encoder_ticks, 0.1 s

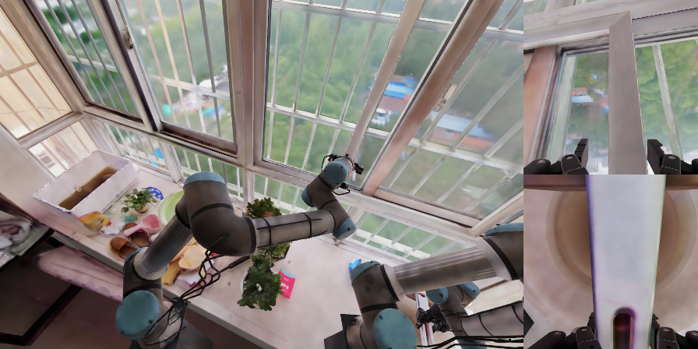R joints 7 -39 126 -163 -109 -241, 91 -758 217, -35 19 -92, -35 -94 -6, 51. L joints 24 -49 66 -162 -60 -19, 607 -336 764, 74 -45 -50, 52 86 0, 64. Camera -112 27 1431, 67 2 -74, 6 -100 3
2122,1608,3480,192,809,-697,51,2321,1490,2803,204,1360,1831,64

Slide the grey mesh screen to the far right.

2123,1614,3481,185,806,-696,11,2305,1513,2763,227,1372,1820,63
